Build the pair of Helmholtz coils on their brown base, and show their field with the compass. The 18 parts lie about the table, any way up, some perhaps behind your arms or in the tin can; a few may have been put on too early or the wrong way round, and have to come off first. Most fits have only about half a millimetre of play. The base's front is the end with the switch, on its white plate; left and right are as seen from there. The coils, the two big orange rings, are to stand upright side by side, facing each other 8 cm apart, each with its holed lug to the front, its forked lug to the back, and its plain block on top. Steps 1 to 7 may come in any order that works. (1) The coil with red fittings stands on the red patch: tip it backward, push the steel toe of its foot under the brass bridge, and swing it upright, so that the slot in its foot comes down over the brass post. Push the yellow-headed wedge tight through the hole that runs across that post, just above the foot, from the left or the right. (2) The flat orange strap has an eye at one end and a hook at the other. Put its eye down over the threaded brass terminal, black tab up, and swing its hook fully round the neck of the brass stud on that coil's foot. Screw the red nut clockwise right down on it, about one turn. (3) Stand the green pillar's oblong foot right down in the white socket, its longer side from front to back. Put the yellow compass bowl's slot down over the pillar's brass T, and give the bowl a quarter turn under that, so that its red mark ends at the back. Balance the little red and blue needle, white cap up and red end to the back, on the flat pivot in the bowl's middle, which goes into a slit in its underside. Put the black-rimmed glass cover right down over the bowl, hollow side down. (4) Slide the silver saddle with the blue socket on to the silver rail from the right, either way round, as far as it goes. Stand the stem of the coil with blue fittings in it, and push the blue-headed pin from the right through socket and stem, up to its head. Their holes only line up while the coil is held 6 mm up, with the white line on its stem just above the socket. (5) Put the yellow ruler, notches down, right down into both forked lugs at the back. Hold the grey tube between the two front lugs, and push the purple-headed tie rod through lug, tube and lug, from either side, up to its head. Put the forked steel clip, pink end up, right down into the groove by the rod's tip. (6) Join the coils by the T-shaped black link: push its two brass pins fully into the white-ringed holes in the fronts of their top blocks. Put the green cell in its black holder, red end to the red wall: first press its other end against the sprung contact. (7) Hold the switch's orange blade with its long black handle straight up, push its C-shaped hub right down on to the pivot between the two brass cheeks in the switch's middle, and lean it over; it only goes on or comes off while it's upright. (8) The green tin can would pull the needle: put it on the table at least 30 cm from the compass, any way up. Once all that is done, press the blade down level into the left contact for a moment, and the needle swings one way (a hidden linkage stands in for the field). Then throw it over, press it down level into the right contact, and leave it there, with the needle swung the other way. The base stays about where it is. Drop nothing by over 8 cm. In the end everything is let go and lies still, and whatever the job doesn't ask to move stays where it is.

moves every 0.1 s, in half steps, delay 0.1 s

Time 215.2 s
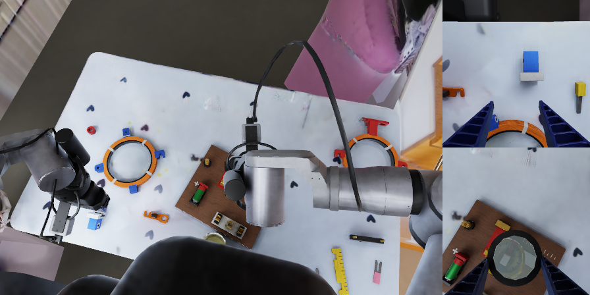C569 R520686312499587550600500503060e579598264 L413707285496597478402501522055e375600261

R489496496 L480504492499498502500
R491496498 L484504494
R491498498e498508500 L486504493
R491498498e498510500 L484504494
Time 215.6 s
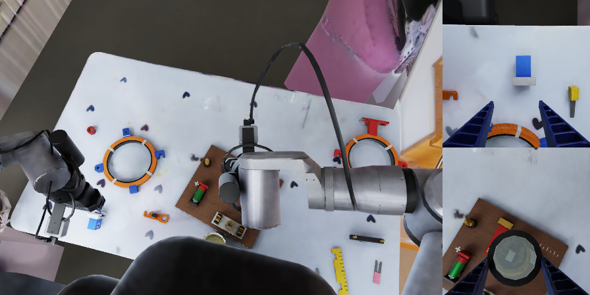C569 R518685311499587550600500502060e577599265 L410708284496597477402501521055e374599260

R493500496 L484504494
R493500497500502502490 L486504495
R496500499 L492502494
L495500495
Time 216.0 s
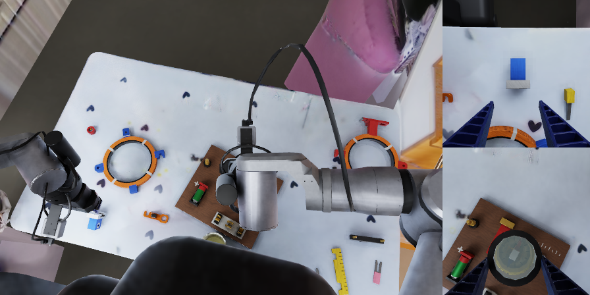C569 R517686311499587550600500501060e577600265 L408708284496597477402500520055e374598259

L497500497
L499500496
L499500496
L499500496
L499500496
L499502496
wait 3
R500504500
R500510502
R502512501
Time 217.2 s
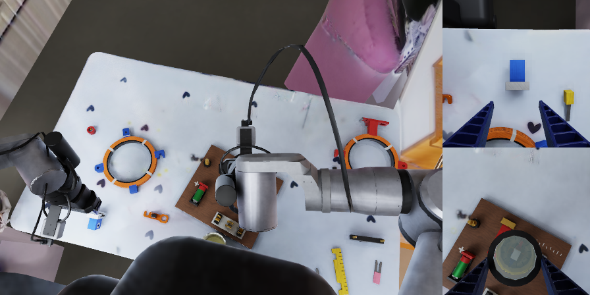C569 R517686311499587550600501502060e577601265 L408708283495597477402500521055e374598259

R502512501
R502512500
R502512500
R502510500
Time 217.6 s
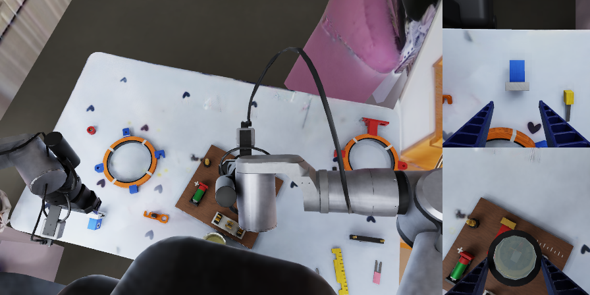C569 R517688311499587550600500502060e576602265 L408708283495597477402500521055e374598259

R502508501
R502508501
R502510500
R500500500
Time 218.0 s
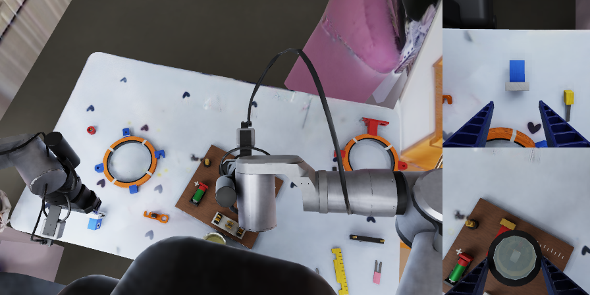C569 R517689312499586551600501502060e576603265 L407708283495597477402500521055e374598259

R500500500
R499496506
R501498504
hold
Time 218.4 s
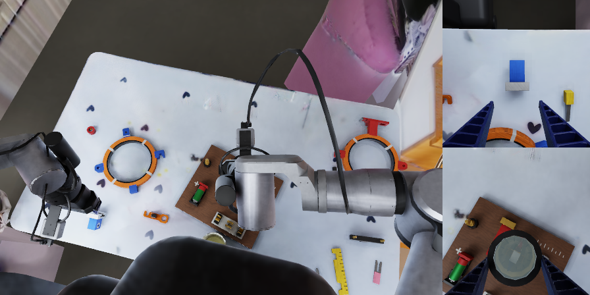C569 R517689311499587550600501501060e576603265 L407708283495597477402500521055e374598259

R500500502
R500504502
R500506502
R502508501
R502508501
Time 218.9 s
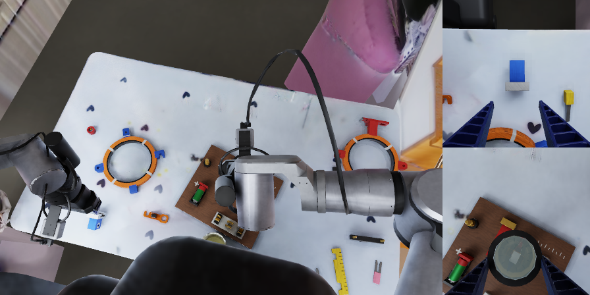C569 R517690311499587550600501502060e576603265 L407708283495597477402500521055e374598259

R502508501
R502508500
R500500500
hold
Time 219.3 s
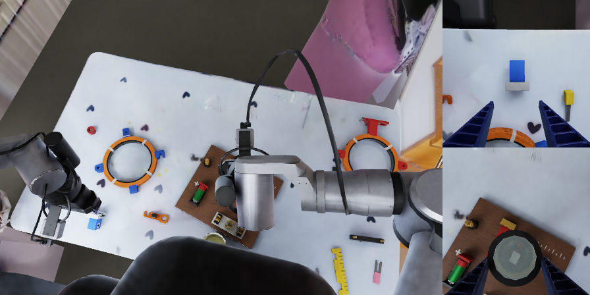C569 R517690312499586550600500502060e576603265 L407708283495597477402500521055e374598259

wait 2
R499500496
R497500495
R496500493
R496500491
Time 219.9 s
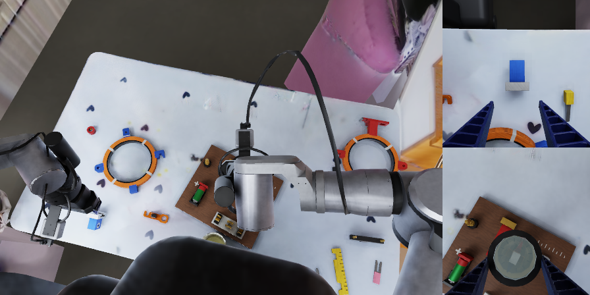C569 R516690311499587550600500501060e576603266 L407708283495597477402500521055e374598259

R496500493
R497502497
hold
hold
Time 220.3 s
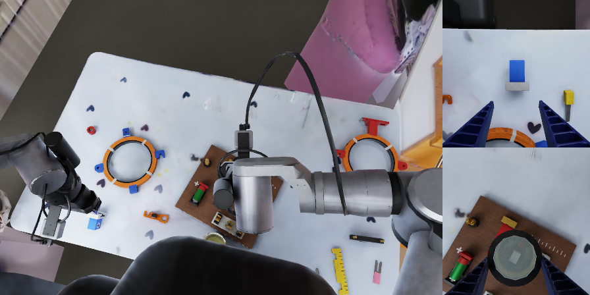C569 R516690311499587550600500501060e575603266 L407708283495597477402500521055e374599259

R500502498500500500514 L499522496
R500502498500500500514 L497542495498502500500
R500500498500498500512 L498532492
R501484494 L497526497
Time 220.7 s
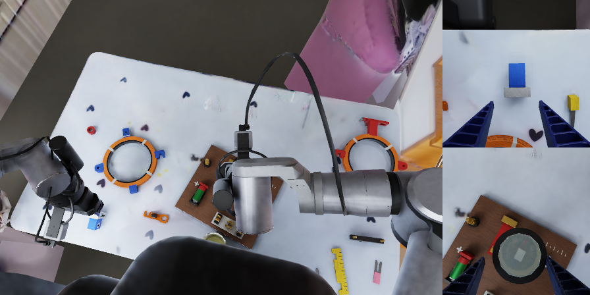C569 R516690310499587550600500502072e575603266 L407714282495597476402500522055e375603259

R502472491 L498526499
R501468494 L501528494
R501480498 L500516498
R501484498 L500510498
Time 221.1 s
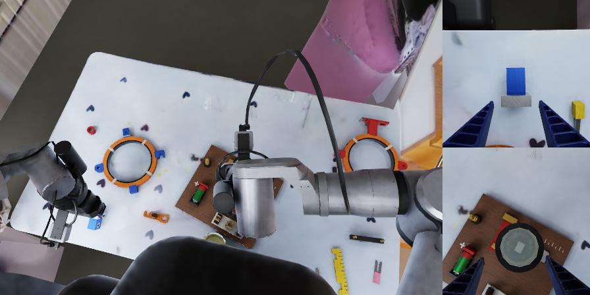C569 R516686308498587550600500502072e576601265 L407718281495597476402500522055e375606259

R501482498 L500508500
R500482500 L500510500
R502484500 L500508500
R502486500 L500508500
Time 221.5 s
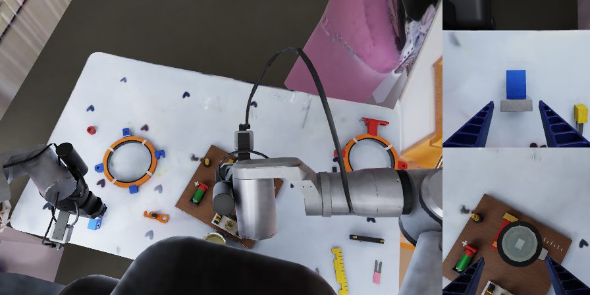C569 R516684307498587550600500502072e577599265 L407720281495597476402500522055e375608259

R502484500 L500508500
R501484498 L500508500
R502488500 L500504500
R500494502 L500502500500500500460
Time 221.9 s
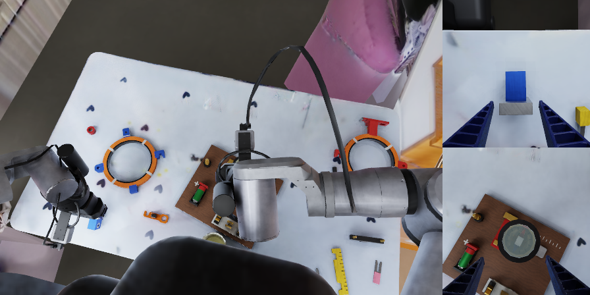C569 R516681306498587550600500502072e577598265 L407721281495597476402500522055e375609259

R503496503 L500500500500500500460
R503496503 L500500500500500500460
R503496503 L500500502500500500465
R500496502 L500500502500500500465
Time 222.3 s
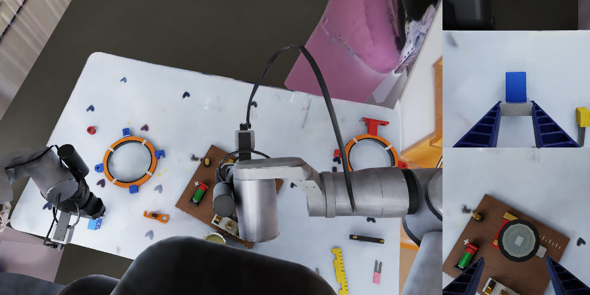C569 R516681306499587550600500502072e577598265 L407721281495597476402500522036e375609259

R500496502 L500500502500500500465
hold
hold
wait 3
R500502492500502508474 L508470500
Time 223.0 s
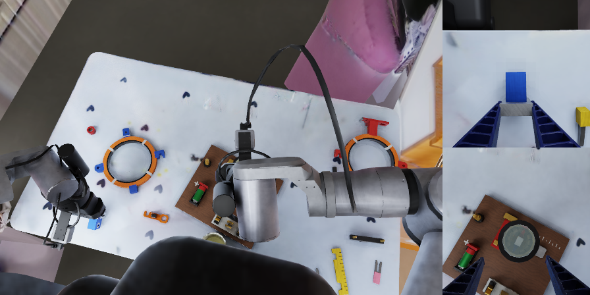C569 R516681307499587550600500502072e578598265 L407721281495597476402500522036e375608259

R500506484500504516474 L516442500499498496490
R502508483499504513485 L515450503
R500508482499502513500 L535472502495496495490
R497508480500502516500 L562478500487492491490
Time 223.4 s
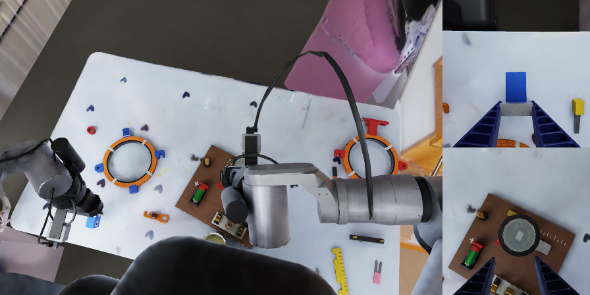C569 R516681304491586551599510500047e583599261 L410713280497596473402503520036e375605260

R500512475498504519500 L574478507489490488490
R498510476498504519500 L570482508489490490490
R500510475498504519500 L573484503487490489490
R500510475498504519500 L571486506487490489490
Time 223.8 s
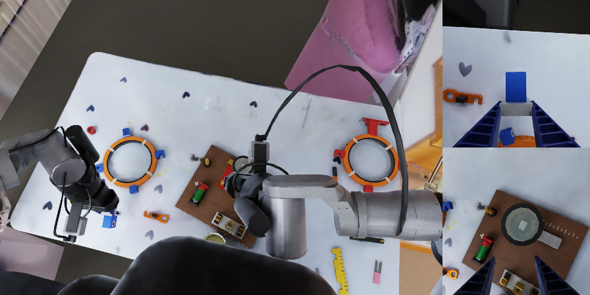C569 R515683300481584551597524497047e590602255 L426710281507593465402512512036e378610264

R500510475498504519500 L569486506489490490490
R500510475500504518500 L573484505489488490490
R500510473500504518500 L573484503487490489490
R499510471498504519500 L571484506487490489490
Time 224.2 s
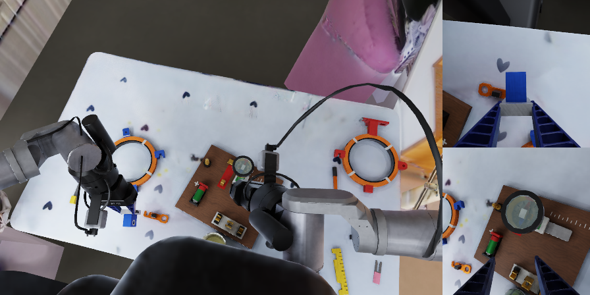C569 R515684296472581552593536495047e597605248 L440707281517589457402521503036e383617269

R500510473498504519500 L571486506487488489490
R500510475498504519500 L573484503487490489490
R500510475498504519500 L573484503487490489490
R500510475498506519500 L573484505487490489490
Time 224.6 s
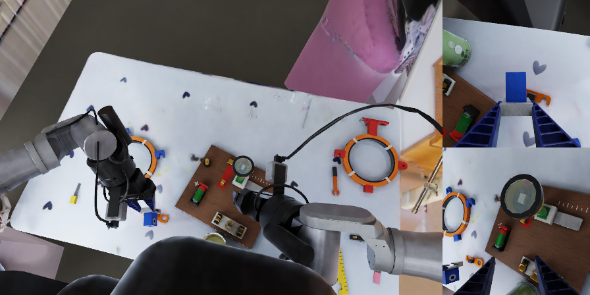C569 R515685291462576553587549492047e602607239 L455704282528583451404528494036e390623273

R500510473498506519500 L571486504487490491490
R500510473498504519500 L571486504487488491490
R500510475498504519500 L572484501487488489490
R503510477498504519500 L571484504487490489490
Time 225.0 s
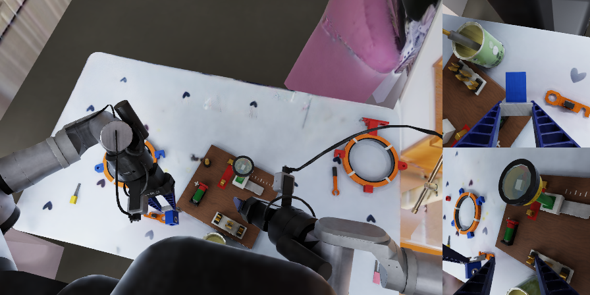C569 R515687287454570554579560489047e607610230 L470702282537575446407534484036e397628276

R502512475498504519500 L571484506487490489490
R505512476498506519500 L571484504487490489490
R503512477498506519500 L571484504487490489490
R503512477498504517500 L573484505487488489490
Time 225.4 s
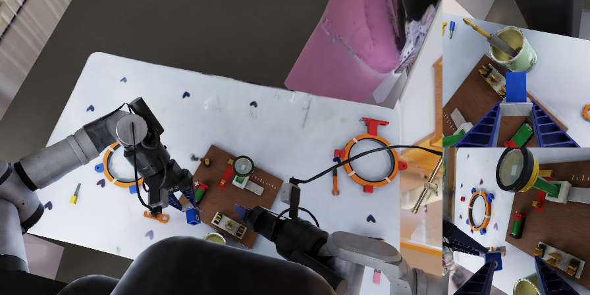C569 R515688282446563555569571487047e609613221 L484699283547567442412540474036e404633279

R503512477498504517500 L569484504487488491490
R504510481499504515500 L558486503489492490490
R505510485498504511500 L546488503492494492490
R504508489498504509500 L536490504495494495490
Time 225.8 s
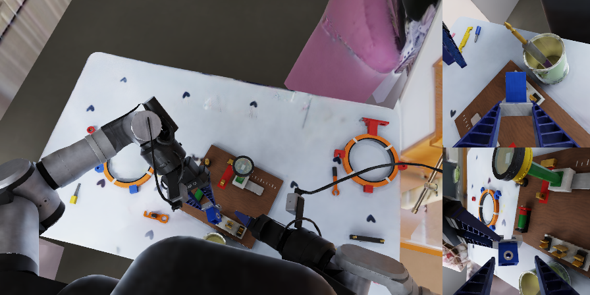C569 R514689278440557556561578485047e610615213 L496697283554559440416543466036e411637280

R504506491499502506500 L531490503495494495490
R504506491499502506500 L527492502495496495490
R503504493 L521494501495496497490
R503506493499502502500 L517492502
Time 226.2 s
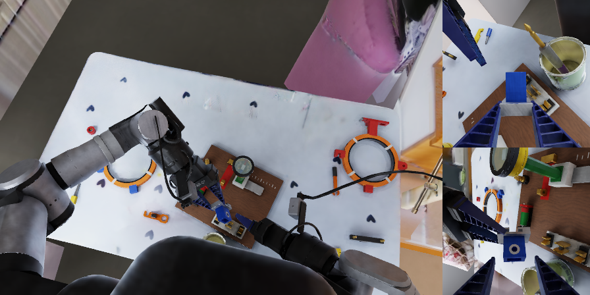C569 R515690277439555557557580484047e610617209 L502696283558556440418544462036e414638281

R501504496499500504500 L515492501497498497490e504490509
R501504494 L515494501e504490509
R501504496 L509500502498498499490
R501504496500502502500 L513496501
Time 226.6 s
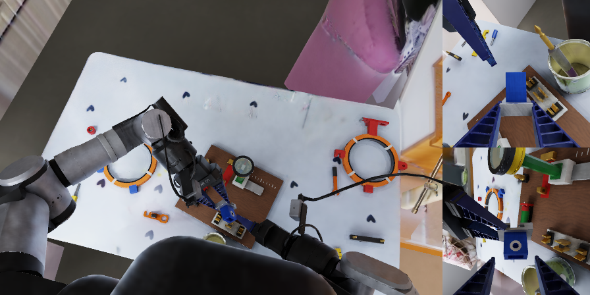C569 R515690276438554557556581484047e610617207 L504695284559554440420544460036e415637282

R501502496e498508484 L510494500
R501504496 L506494501
L502496500
hold
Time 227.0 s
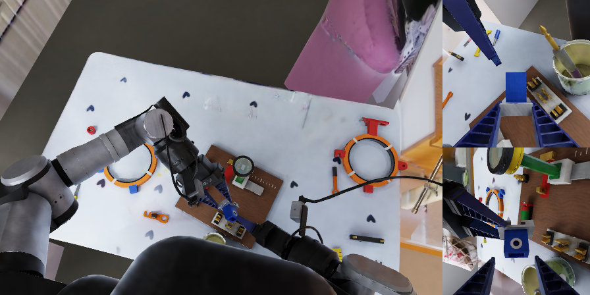C569 R515690276438553558555582484047e609619207 L506695284560554440420545460036e416638282

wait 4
R486512510
R476522520
R478520520500500502500
R484516518
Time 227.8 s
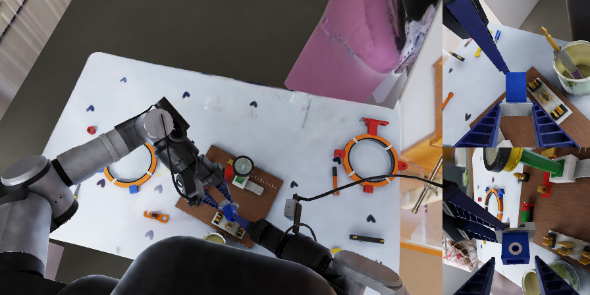C569 R511693279437553557554582484047e607623209 L506695284560553440420545459036e416638282

R485514514
R489512513
R494508508
R494506508
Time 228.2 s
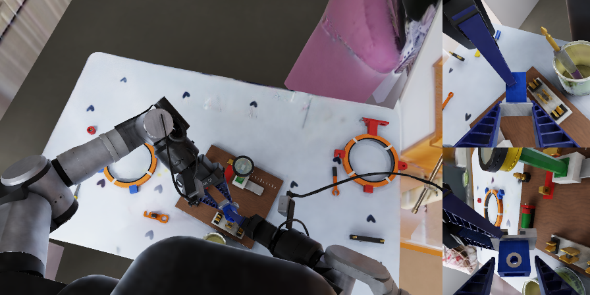C569 R509696281437552558554583484047e606626211 L506695284560553440420545459036e416638282

R492506508
R494506508
R494508508
R494508508
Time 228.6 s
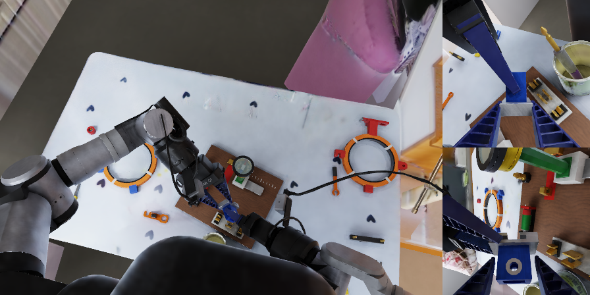C569 R507697282437552558554583484047e605628213 L506695284560553440420544459036e416638282

R495504505
R499500504502500500460
R500500502502500500460
R502502501500502500467
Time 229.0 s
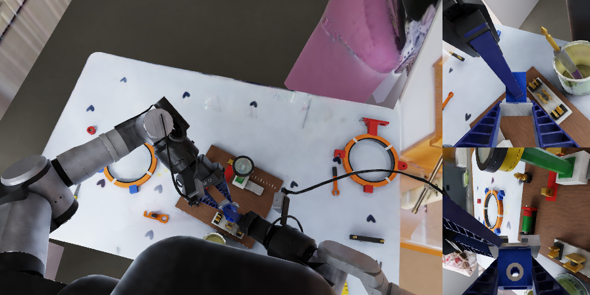C569 R507697283437552558554583484034e604629213 L506695284560553440420545459036e416638282

R502502500500500500468
R502502500500500498468
hold
hold
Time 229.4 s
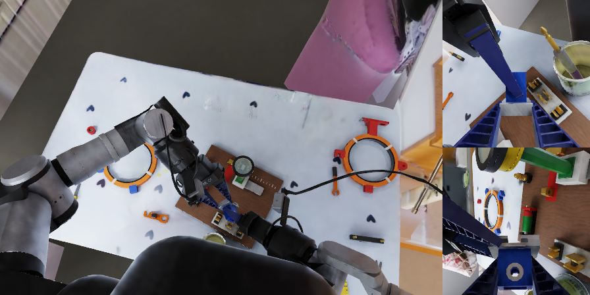C569 R507697283437552558554583484034e604629213 L506695284560553440420544459036e416638282

hold
hold
L502500500500500498514
L502500500500500500511
L500500500500500500509
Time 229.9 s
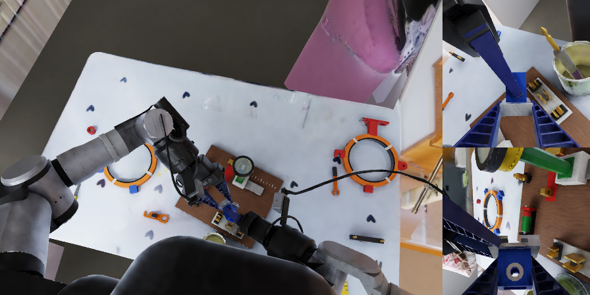C569 R507698283438553558555582484034e604629213 L506694283560553440420545459045e416637282

R499496502
R499496502
hold
L482488519
L463472535
L458456541504502493500
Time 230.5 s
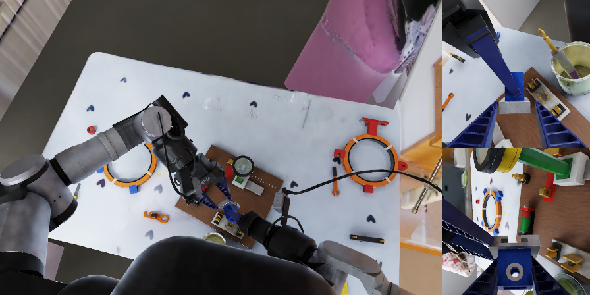C569 R507698283438553558555582484034e604629213 L502692286560553440420545460046e415636282

L462450532507506486500
L467448518511512479500
L471446509516514474500
L474446504518516473500
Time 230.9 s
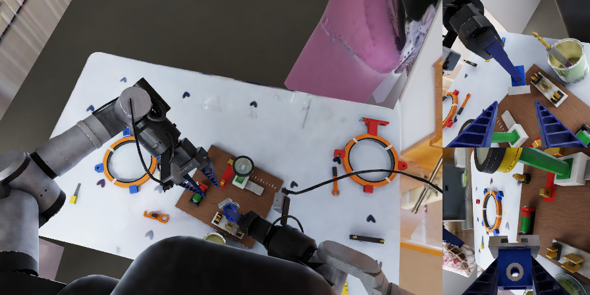C569 R507698283438553558554582484034e604629213 L495681291563549439425559470046e409632283

L474448504520516473500
L477452506522514472500
L477458506523512474500
L477460507523514476500
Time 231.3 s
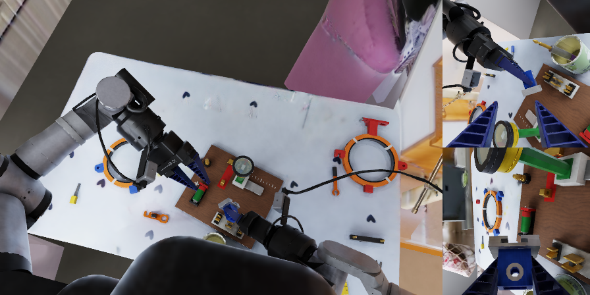C569 R507698283438553558554582484034e604629213 L490671292565546440436576489046e404630281

L477462507525514476500
L480468509525512476500
L480472509525512477500
L481474509528512479500
